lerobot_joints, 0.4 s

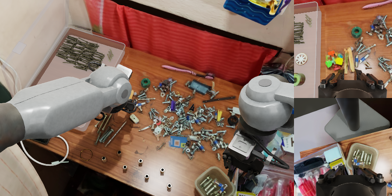R joints 86 39 -124 121 34 0 -75, 275 -240 117, -25 0 -97, 70 70 -18, 20. L joints 132 79 -76 -81 -136 36 -23, 593 6 33, 34 -12 -93, -57 -82 -10, 27. Camera 125 22 914, 48 -9 -87, -19 -98 0
{"right_j1.pos": 86.1, "right_j2.pos": 39.0, "right_j3.pos": -124.4, "right_j4.pos": 121.3, "right_j5.pos": 33.9, "right_j6.pos": -0.1, "right_j7.pos": -74.7, "right_grip.pos": 23, "left_j1.pos": 131.5, "left_j2.pos": 78.9, "left_j3.pos": -75.6, "left_j4.pos": -80.6, "left_j5.pos": -136.1, "left_j6.pos": 35.9, "left_j7.pos": -23.2, "left_grip.pos": 31}

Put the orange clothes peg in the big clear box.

{"right_j1.pos": 86.1, "right_j2.pos": 39.0, "right_j3.pos": -124.4, "right_j4.pos": 121.3, "right_j5.pos": 33.9, "right_j6.pos": -0.1, "right_j7.pos": -74.7, "right_grip.pos": 23, "left_j1.pos": 122.9, "left_j2.pos": 77.1, "left_j3.pos": -72.6, "left_j4.pos": -79.3, "left_j5.pos": -135.5, "left_j6.pos": 41.5, "left_j7.pos": -15.1, "left_grip.pos": 0}
